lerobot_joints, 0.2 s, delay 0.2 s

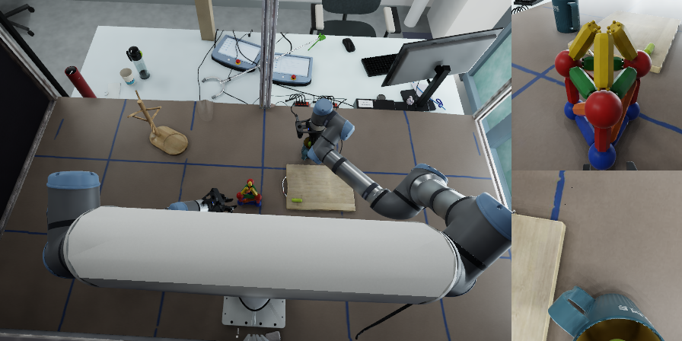R joints 53 -41 60 -78 124 -53, 700 -251 88, 0 -1 -100, 99 17 0, 33. L joints -18 -105 -89 -169 -85 -20, 373 129 60, 38 -66 -64, -87 -50 0, 36. Camera -144 5 1489, 44 1 -90, 4 -100 1
{"right_j1.pos": 53.3, "right_j2.pos": -41.1, "right_j3.pos": 59.8, "right_j4.pos": -77.6, "right_j5.pos": 123.5, "right_j6.pos": -52.6, "right_grip.pos": 38, "left_j1.pos": -18.2, "left_j2.pos": -104.8, "left_j3.pos": -88.9, "left_j4.pos": -168.6, "left_j5.pos": -84.6, "left_j6.pos": -20.2, "left_grip.pos": 41}

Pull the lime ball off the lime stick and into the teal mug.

{"right_j1.pos": 53.3, "right_j2.pos": -41.1, "right_j3.pos": 59.8, "right_j4.pos": -77.6, "right_j5.pos": 123.5, "right_j6.pos": -52.6, "right_grip.pos": 0, "left_j1.pos": -18.3, "left_j2.pos": -105.2, "left_j3.pos": -88.0, "left_j4.pos": -169.2, "left_j5.pos": -84.4, "left_j6.pos": -20.2, "left_grip.pos": 40}
